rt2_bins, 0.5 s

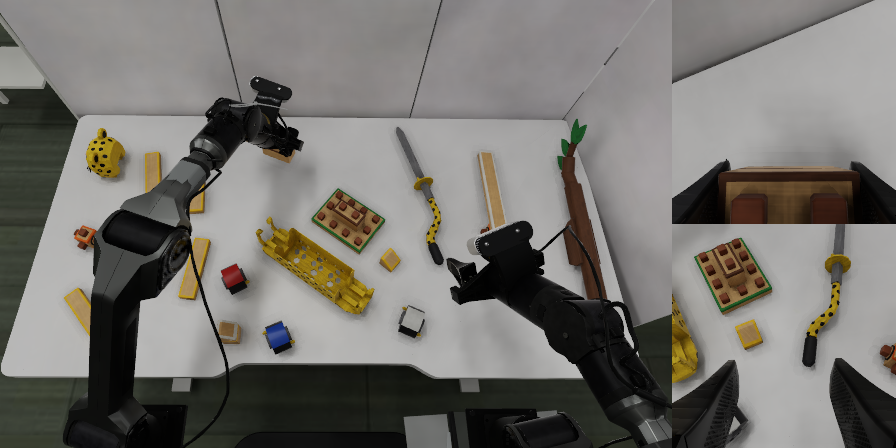R 256 -216 216, 63 31 -71, 43 -90 -1, 51. L 560 116 104, 48 -19 -86, -38 -93 -1, 63. Camera 4 -2 856, 43 -1 -90, 2 -100 2

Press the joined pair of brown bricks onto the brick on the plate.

0 128 128 128 128 128 128 123 94 81 138 128 129 112 196
